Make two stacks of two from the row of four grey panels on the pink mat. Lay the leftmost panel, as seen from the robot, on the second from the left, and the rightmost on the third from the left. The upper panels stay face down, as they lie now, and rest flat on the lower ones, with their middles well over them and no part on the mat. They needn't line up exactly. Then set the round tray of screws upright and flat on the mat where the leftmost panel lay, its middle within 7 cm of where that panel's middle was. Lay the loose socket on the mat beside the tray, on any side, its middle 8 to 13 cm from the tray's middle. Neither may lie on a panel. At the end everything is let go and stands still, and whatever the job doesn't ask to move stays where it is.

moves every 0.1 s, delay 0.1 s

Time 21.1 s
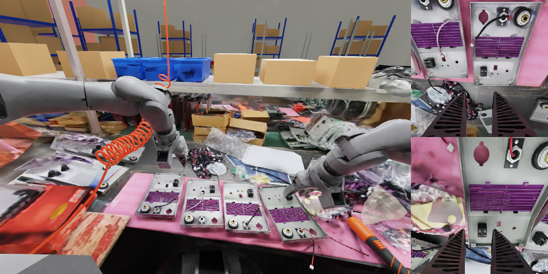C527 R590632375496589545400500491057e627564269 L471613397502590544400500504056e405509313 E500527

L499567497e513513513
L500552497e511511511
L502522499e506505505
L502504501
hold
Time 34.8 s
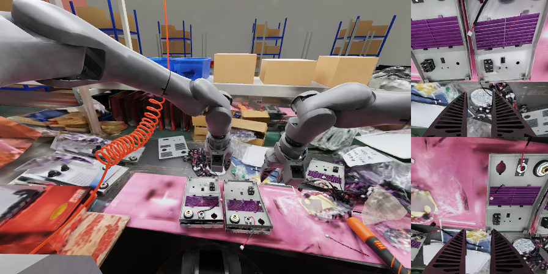C527 R564613375503592539400500506053e628531291 L517615396507590543401501513053e449493325 E500527

hold
L502502505e503502501
L507509516502502499500e510508503
L512520527503504499500e518516506
L515529535503506499500e526524508
L518532538504507499500e530529507
L518533536504508500500e532532505
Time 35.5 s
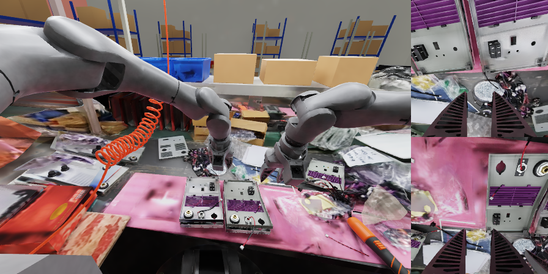C527 R564613375503592539400500506053e628531291 L523623413512587548402502522053e457500326 E500527

L518531531503509500500e532532503
L516528523502508500500e528529500
L512521515502507501500e522523499
L508514507501505501500e514515499
L504508501e506507499
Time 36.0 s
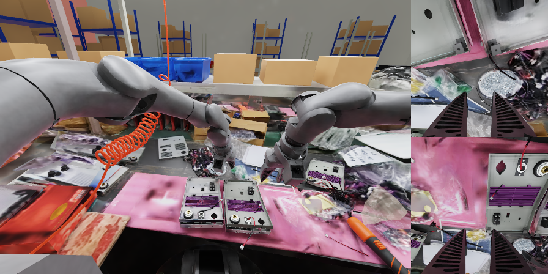C527 R564613375503592539400500506053e628531291 L530633425519584551406500535053e469511327 E500527

L500505499
L499503498
L499503499
L499503499
L499503499
L500502499
hold
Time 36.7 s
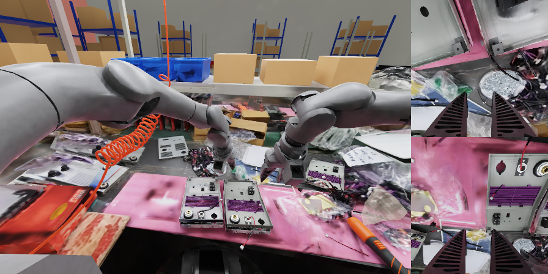C527 R564613375503592539400500506053e628531291 L530634424519584550406500535053e470513327 E500527

hold
hold
L499501499500499500471
L499501499500499500471
L500502499500499499488
L501502499
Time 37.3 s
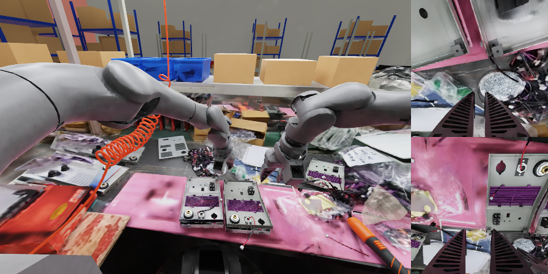C527 R564613375503592539400500506053e628531291 L530634424518584551406500534022e470513327 E500527

L501503499
L501502500
L500502500
L500502501
L501502501
